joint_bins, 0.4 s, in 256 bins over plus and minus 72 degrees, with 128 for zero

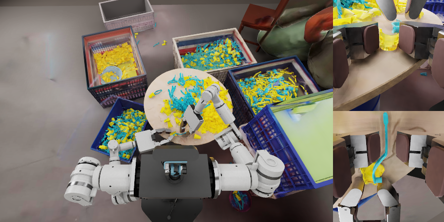R joints 148 -96 55 67 -130 115 116, 384 -93 20, -19 26 -95, -93 -37 9, 30. L joints -69 -109 87 -114 -64 82 86, 380 -1 19, 32 -93 -16, -95 -32 0, 27. Camera -102 27 1354, 46 1 -89, 0 -100 -1

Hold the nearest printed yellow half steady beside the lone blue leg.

135 127 127 127 131 132 119 121 128 128 128 128 128 128 128 67
